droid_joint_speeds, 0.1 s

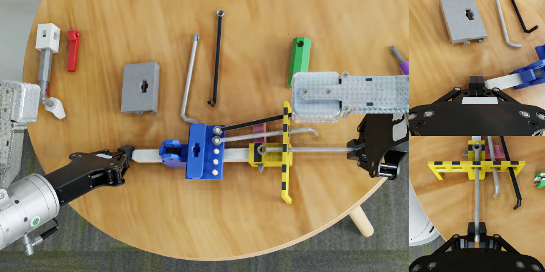R joints 74 31 -105 -46 39 -6 57, 502 -166 29, -1 53 -85, 100 3 0, 4. L joints -30 42 59 -86 -77 21 17, 496 135 15, 58 -37 -73, -23 -93 28, 0. Camera 309 -208 715, 28 31 -91, 10 -95 -29

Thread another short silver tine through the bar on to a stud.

[-0.01, -0.04, 0.00, -0.01, 0.00, 0.04, -0.03, 1.00, 0.00, 0.00, 0.00, 0.00, 0.00, 0.00, 0.00, 1.00]
